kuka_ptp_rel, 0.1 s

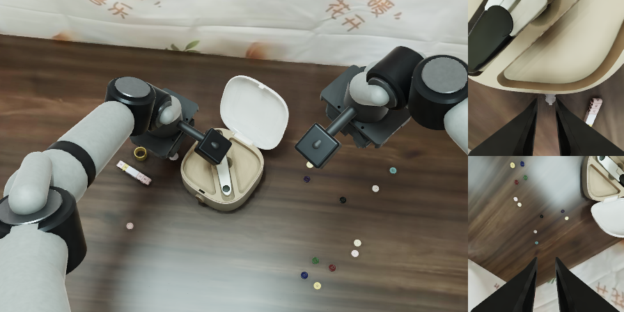R joints -62 37 -60 -90 -22 -8 -82, 493 -90 205, 0 0 -100, 64 77 0, 22. L joints -53 17 -67 -41 -22 -7 -58, 531 190 21, 1 -1 -100, -92 39 -1, 22. Camera 21 21 1118, 42 5 -91, 12 -99 0

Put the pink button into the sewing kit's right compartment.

R: GRIP(22.2)
L: PTP_REL {A1 -1.82, A2 4.04, A3 -3.90, A4 -6.34, A5 3.19, A6 2.03, A7 0.90}
L: GRIP(23.6)
